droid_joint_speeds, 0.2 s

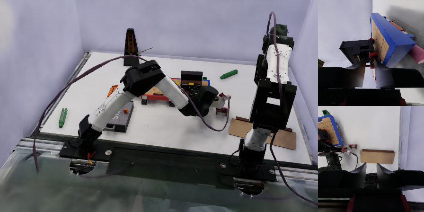R joints -11 64 72 -63 -2 -2, 247 -349 225, 56 -8 -82, -15 -99 -1, 33. L joints -64 136 84 29 -65 67, 373 -80 81, 98 5 -17, -17 -1 -99, 26. Camera -714 -79 863, 77 11 -63, 14 -99 0

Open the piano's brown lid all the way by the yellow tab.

[0.00, 0.00, 0.00, 0.00, 0.00, 0.00, 0.63, -0.13, -0.11, -0.16, -0.06, -0.13, -0.14, 0.71]
